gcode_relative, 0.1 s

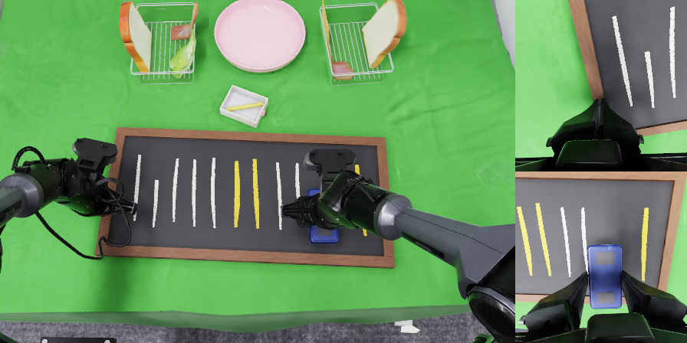R 270 -122 58, 21 1 -98, 0 -100 -1, 52. L 300 289 28, 15 -3 -99, -24 -97 0, 0. Camera 13 6 871, 39 -1 -92, -1 -100 1

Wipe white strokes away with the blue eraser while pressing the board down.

T1 G91 G1 X0.0 Y0.0 Z0.0 A0.0 B0.0 C0.0 S11.0
